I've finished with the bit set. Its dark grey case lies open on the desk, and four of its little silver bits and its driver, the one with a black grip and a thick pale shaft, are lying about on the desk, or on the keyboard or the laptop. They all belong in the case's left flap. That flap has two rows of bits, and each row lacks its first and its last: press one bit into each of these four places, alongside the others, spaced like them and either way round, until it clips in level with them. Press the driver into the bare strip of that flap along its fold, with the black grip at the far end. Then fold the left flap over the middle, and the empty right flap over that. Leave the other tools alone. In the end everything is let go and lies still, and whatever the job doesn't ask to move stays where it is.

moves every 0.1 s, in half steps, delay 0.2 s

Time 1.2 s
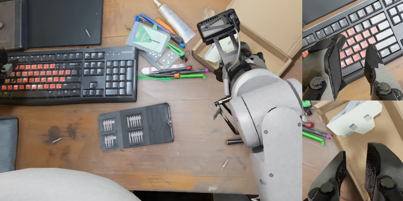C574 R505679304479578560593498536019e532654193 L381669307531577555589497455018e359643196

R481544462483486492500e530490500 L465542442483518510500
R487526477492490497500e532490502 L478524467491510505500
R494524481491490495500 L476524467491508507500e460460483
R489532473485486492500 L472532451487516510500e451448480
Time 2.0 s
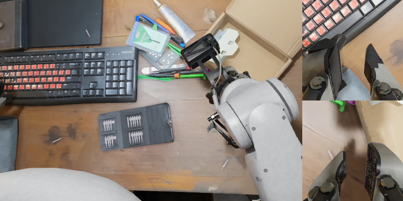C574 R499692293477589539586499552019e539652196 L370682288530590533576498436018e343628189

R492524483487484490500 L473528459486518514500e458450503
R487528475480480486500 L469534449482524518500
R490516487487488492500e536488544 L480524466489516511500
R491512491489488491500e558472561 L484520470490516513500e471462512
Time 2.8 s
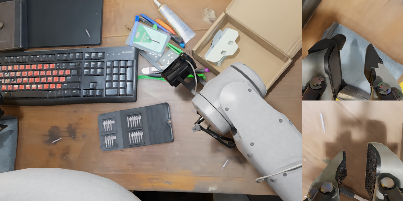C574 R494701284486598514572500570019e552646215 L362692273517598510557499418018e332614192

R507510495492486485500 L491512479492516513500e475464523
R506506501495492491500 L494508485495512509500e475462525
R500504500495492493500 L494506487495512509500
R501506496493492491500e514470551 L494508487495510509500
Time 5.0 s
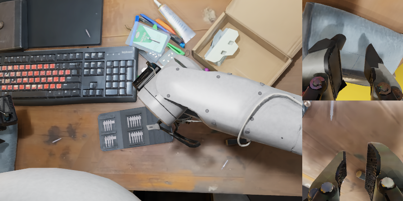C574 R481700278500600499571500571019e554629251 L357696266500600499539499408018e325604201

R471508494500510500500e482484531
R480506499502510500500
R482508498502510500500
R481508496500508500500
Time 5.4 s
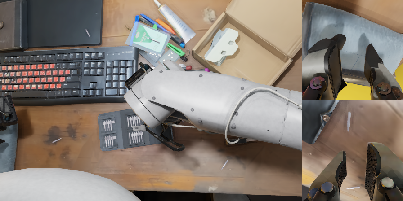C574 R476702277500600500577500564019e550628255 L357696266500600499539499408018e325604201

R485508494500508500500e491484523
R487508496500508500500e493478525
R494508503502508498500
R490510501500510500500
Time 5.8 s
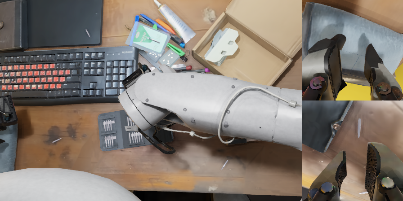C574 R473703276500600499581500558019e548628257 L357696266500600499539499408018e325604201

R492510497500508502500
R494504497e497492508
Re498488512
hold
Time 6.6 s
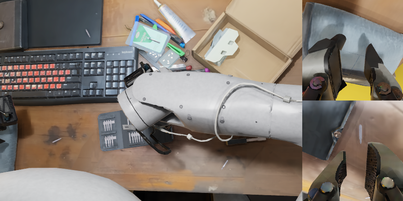C574 R472705276500600500584500554019e547626259 L357696266500600499539499408018e325604201

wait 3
R502504502
R504510503
R506512501500498498500
R508514501e501492506
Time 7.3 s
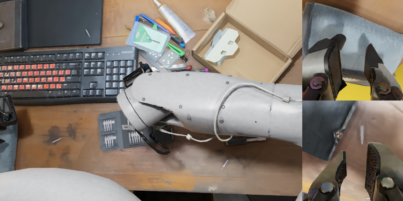C574 R472706277499600500584500554019e547626259 L357696266500600499539499408018e325604201

R506514501e501490508
R507512505500498500500
R506512503
R508512503500498500500
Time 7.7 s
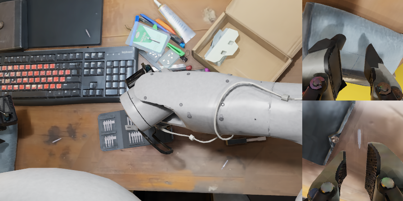C574 R473708277499600500583500555019e547625260 L357696266500600499539499408018e325604201

R510512501
R508514501
R506516501500498498500
R504514500e497496506
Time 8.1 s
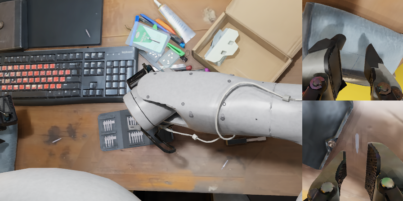C574 R474710277499600500583501556019e548625260 L357696266500600499539499408018e325604201

R502510500
R502508502
R502508502
R502508500
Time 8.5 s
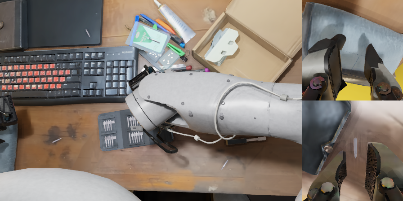C574 R474712277500600500582500557019e547625260 L357696266500600499539499408018e325604201

R502506500
R500506498
R500506498
R502506500
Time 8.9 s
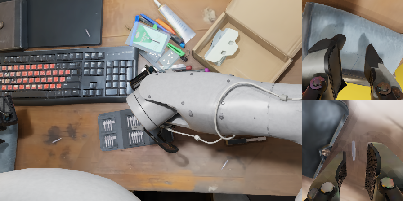C574 R474713277500600500582500557019e547626260 L357696266500600499539499408018e325604201

R502504500
R502504500
R502506500
R502506500
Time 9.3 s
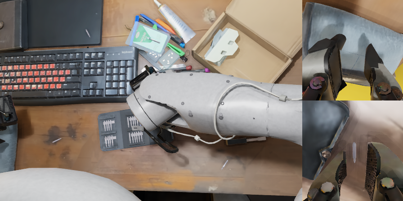C574 R474714277500600500582500557019e547626260 L357696266500600499539499408018e325604201

R500504500
R500504500
R500500500
hold
hold
hold
R500502500
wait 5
R500504500500500500482
R500504500500500500482
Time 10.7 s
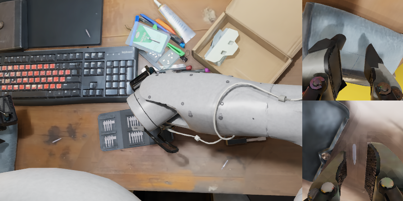C574 R474714277500600500582500557018e547626260 L357696266500600499539499408018e325604201

R502502500500500500493
hold
hold
hold
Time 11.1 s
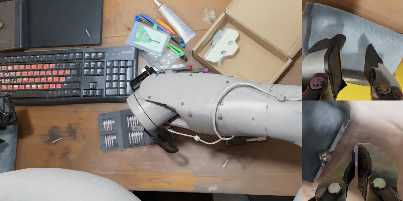C574 R474714277500600500582500557002e546626260 L357696266500600499539499408018e325604201

R502494500
R502488500
R490470501500484500499
R478454501500468500499
R462452503502462502499
R456460501502462502499
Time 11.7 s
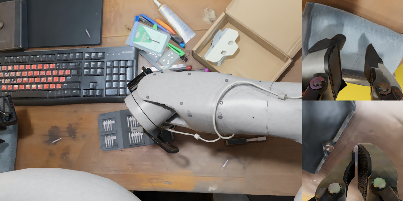C574 R472709276500600499575500566002e545624262 L357696266500600499539499408018e325604201

R454470500500462500499
R452474500500462500499e453464542
R454480500502462500499e453460542
R456484503504460500499
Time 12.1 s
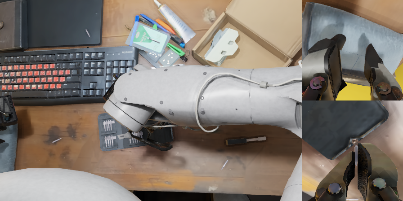C574 R463703275500600498555502584002e539619268 L357696266500600499539499408018e325604201

R458490501502462500499
R460492499500462500499
R462494499500462500499e457470524
R464494501502462500499e455466524
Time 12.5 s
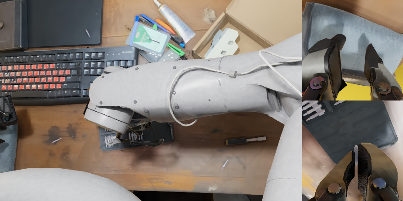C574 R455701275500600499529501596002e530614274 L357696266500600499539499408018e325604201

R468496504502462500499
R468498500502462500499
R470500500502462500499
R470500500500462500499
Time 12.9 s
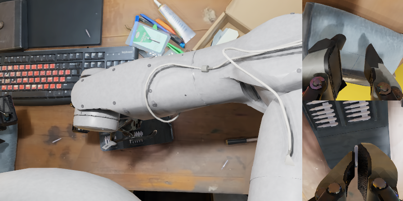C574 R449701275501600500501500600002e522610277 L357696266500600499539499408018e325604201

R472502501500464500499e463476511
R474502501500464502499e463474511
R478502501502462500499
R478502503502462500499
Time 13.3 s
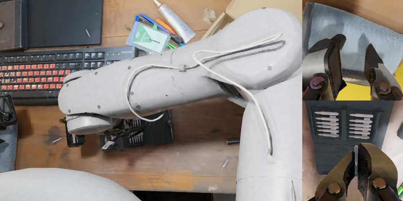C574 R443701274500600499474501596002e515607279 L357696266500600499539499408018e325604201

R478502499500462500499
R480504500502464500499
R482504500502464500499
R482504498500462500499
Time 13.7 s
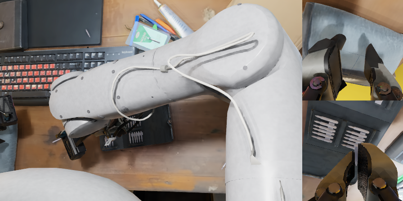C574 R439702274500600500448500585002e510605279 L357696266500600499539499408018e325604201

R484504500500462500499
R486504500500464500499
R486506500500464500499e488506498
R486506502502464500499e488506498
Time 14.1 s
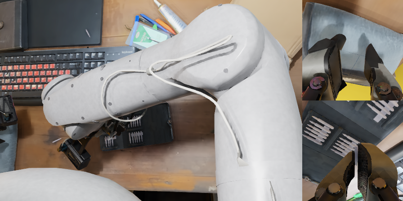C574 R436703274500600499426501568002e506604279 L357696266500600499539499408018e325604201

R485506496500464500499
R489506495500462500499
R490506497500464500499
R492506497498464500499e476478501
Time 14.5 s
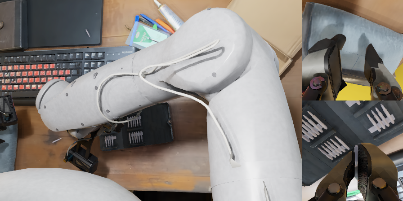C574 R433705274500600501410500544002e502603279 L357696266500600499539499408018e325604201

R492506497498464500499e472470501
R497504506504462498499
R494504503502462500499
R494506499500462500499
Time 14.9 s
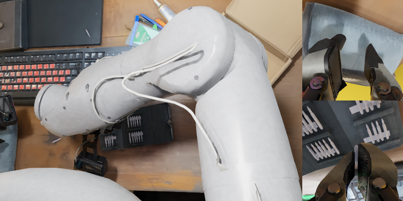C574 R432706274500600500402500518002e498600279 L357696266500600499539499408018e325604201

R496506500500464500499e459456497
R496504500500464498499e451444496
R501498510506476497499
R501498506504494500499
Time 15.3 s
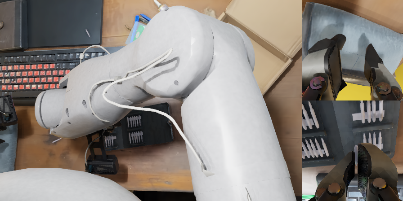C574 R431708273500600499400500491002e494597279 L357696266500600499539499408018e325604201

hold
hold
hold
R498504498
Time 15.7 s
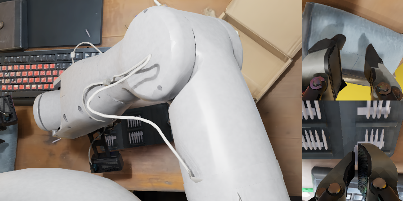C574 R431708274500600501401500488002e491594278 L357696266500600499539499408018e325604201

R496510499
R496512499
R496512497e483496494
R496512497e481496494
R496510500
R498510500
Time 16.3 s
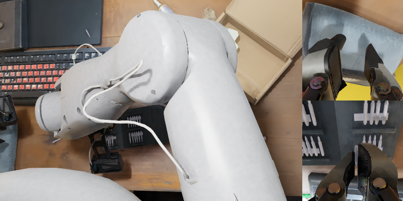C574 R430710273500600501401500488002e490594278 L357696266500600499539499408018e325604201

R498512498
R500510498
R500510498
R500510498
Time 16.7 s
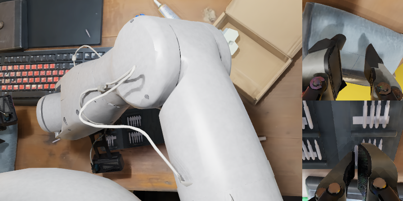C574 R430712274500600501401500488002e488595277 L357696266500600499539499408018e325604201

R500508498
R500506498
R500504498
R500504498
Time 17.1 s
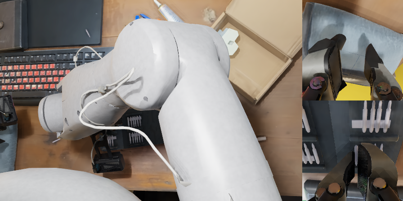C574 R430713274500600501401500488002e488596277 L357696266500600499539499408018e325604201

R500504498
R500506498
R500506498
R500500500
hold
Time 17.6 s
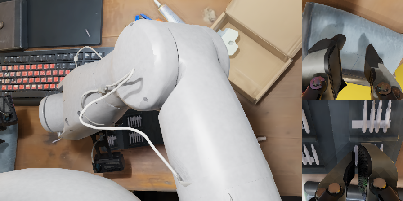C574 R430714274500600501401500489002e488596277 L357696266500600499539499408018e325604201

R500498500
hold
R500500500500500500514 L522504499
R500500500500500500509 L544508499
R500496500500500500505 L552510498
R496494499 L546510500
R498482498 L542510501e503516524
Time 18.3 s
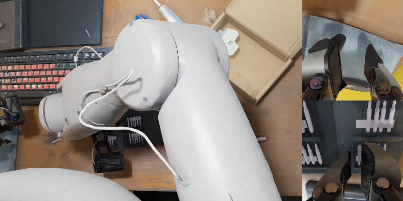C574 R430713274501600501401501488009e488596277 L364697265500600499540499408018e325606204

R498470500 L542508501e503516524
R523462493500508500509 L532506500
R547458486500514500509 L526506501
R560458480498514500506 L522506499
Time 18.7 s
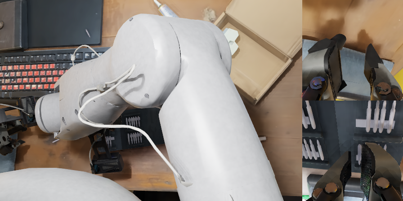C574 R431708273500600501400500490012e491592278 L372699265500600499539499408018e326610207

R537472489500508500500e525460507 L514504500e496496517
R541482487500508502500e521460503 L514504500e495492521
R559484485502510500500 L512504500
R574484477500514498500 L516506498
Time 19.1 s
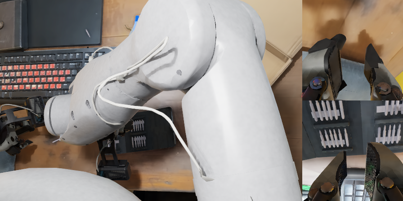C574 R440703269499600501400499498018e499586280 L375700265500600499539499408018e327612209

R547488486498510500500 L512504500
R546492484498510500500 L510506501e498498514
R558494483500512500500e532474500 L512506500e498498516
R573494475500514498500e540474499 L510506499
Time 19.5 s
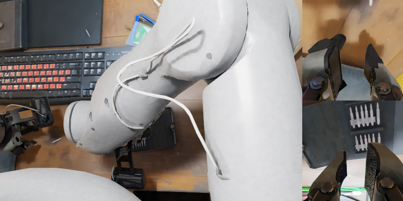C574 R451700266500600501400500506018e506582281 L378701265500600499539499408018e327614210

R551494486500508498500 L506504499
R548498482498510500500 L508506499
R558500481500514500500 L508506499
R573500475500514498500 L512508499e500500516
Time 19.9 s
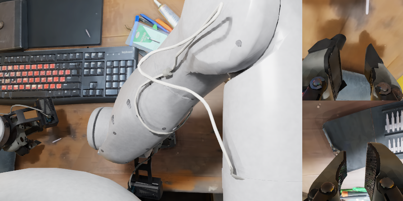C574 R462699262500600501401500514018e513579281 L380702265500600499539499408018e327614212

R546498484500510500500 L506506501e495492521
R548502482498512500500 L504504501
R560504480500516500500 L506506501
R562506478498514498500 L508508499
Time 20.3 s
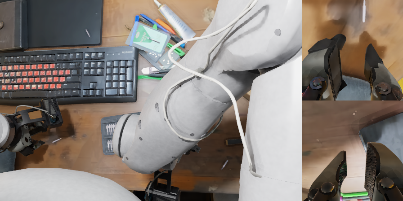C574 R473700258500600501403500523018e522578281 L382703265500600499539499408018e328615214

R560506476498516500500e561512488 L508508499
R565510476500520500500e571516485 L510508499e502502514
R546508478498516500500 L506506499e498496516
R538510481498516500500 L504506500
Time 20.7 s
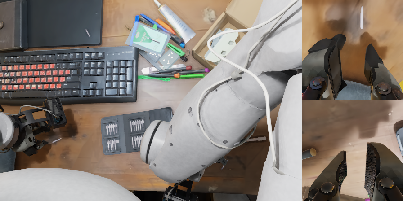C574 R486701254500600501406500534018e531579279 L385705265500600499539499408018e329617215

R538512485500518500500 L506508499
R536510483498514498500 L506506499
R527510487498512500500 L502504500e498496512
R525510491500512500500 L502506500e498494514
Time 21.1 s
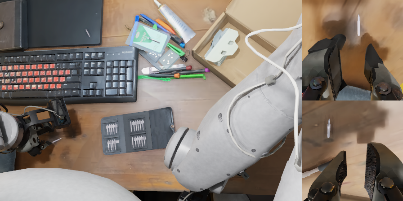C574 R493703251501600500410500544018e539581277 L386705265500600499539499408018e329618217

R525510489498512500500 L500506500
R517508492498510500500 L500504500
R513508492500510500500 L502504502
R511508495500508500500 L502504502
